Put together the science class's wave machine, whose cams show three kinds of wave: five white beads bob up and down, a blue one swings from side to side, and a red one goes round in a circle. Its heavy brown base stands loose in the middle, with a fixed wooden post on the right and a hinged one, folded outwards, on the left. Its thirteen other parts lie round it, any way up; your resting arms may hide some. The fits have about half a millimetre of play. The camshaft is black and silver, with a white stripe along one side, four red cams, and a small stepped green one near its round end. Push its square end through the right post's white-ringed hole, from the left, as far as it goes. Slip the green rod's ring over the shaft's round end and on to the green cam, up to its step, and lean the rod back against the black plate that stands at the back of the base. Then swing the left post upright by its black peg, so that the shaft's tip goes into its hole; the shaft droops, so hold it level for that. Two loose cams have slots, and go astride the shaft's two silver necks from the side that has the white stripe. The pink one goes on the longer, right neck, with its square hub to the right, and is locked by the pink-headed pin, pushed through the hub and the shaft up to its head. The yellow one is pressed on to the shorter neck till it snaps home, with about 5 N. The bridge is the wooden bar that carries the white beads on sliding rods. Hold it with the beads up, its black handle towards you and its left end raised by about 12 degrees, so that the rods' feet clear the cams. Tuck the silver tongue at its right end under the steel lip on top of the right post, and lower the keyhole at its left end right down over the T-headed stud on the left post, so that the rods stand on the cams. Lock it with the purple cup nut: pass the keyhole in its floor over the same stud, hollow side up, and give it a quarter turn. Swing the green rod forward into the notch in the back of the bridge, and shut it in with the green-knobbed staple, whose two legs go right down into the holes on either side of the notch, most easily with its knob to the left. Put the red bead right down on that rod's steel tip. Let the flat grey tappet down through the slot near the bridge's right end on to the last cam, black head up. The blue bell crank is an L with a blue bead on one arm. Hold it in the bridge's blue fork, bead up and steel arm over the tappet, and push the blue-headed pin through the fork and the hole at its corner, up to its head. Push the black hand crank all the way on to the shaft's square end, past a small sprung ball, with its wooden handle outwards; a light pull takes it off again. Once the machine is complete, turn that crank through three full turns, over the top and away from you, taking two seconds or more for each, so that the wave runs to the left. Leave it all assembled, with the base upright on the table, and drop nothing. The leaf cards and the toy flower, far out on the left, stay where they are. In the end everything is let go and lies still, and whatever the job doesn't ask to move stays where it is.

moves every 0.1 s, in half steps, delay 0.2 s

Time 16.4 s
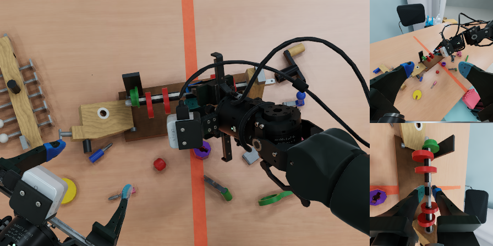C573 R503713329441564549490433574014e563652269 L474674293550534580585499447092e442638201

R512504503
R512504503
R512504503
R510502503
R510504503
R510504503500502496514
R510504503500502496508
R508502501500502498505
R486498493
R486498493
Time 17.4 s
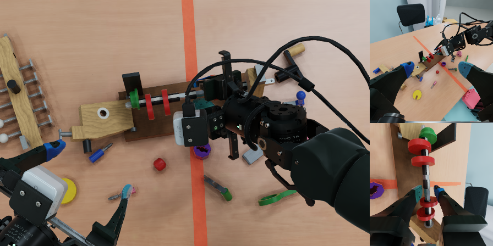C573 R507714330444565551490433574021e564652269 L474674293550534580585499447092e442638201

R488498493
R494500496
R496500498
hold
